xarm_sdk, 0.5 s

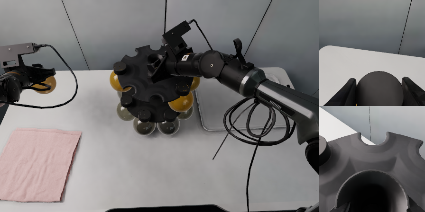R 439 5 251, 59 57 -56, 69 -72 0, 37. L 471 405 195, 82 17 -54, 20 -98 -1, 40. Camera 1 16 687, 55 -3 -84, -3 -100 2
right.set_servo_cartesian([439.1, 4.6, 250.6, -179.5, -55.6, 43.5])
right.set_gripper_position(318)
left.set_servo_cartesian([470.9, 404.6, 195.3, -179.5, -57.1, 10.9])
left.set_gripper_position(343)

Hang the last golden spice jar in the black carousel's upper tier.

right.set_servo_cartesian([439.0, 4.8, 250.6, -179.3, -55.6, 43.3])
right.set_gripper_position(300)
left.set_servo_cartesian([437.3, 348.4, 209.9, -179.5, -56.9, 4.7])
left.set_gripper_position(295)
